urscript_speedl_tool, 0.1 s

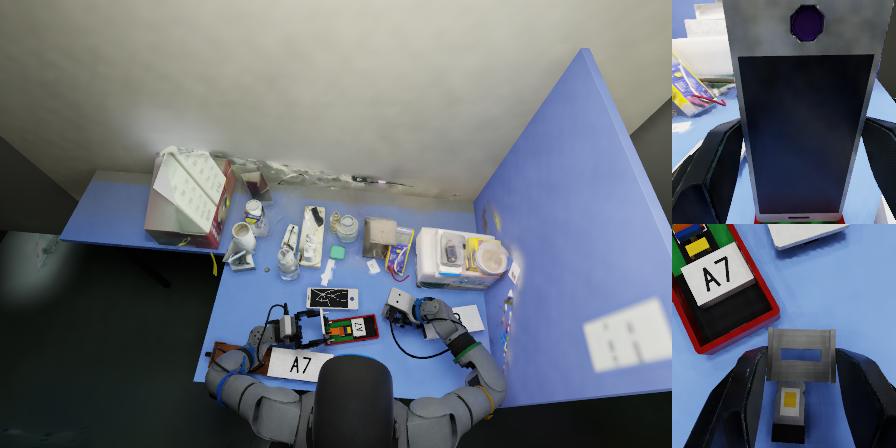R 171 969 266, -58 79 23, 37 0 93, 37. L -21 923 211, 98 -11 14, 14 1 -99, 64. Camera 1026, 1 87 50, 100 -2 0

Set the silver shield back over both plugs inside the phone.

speedl(in_tool([0.042, -0.035, 0.032, 0.14, 0.01, -0.19]), a=5) # right
rq_move(157) # right
speedl(in_tool([0.000, 0.000, 0.000, 0.00, 0.00, 0.00]), a=5) # left
rq_move(91) # left
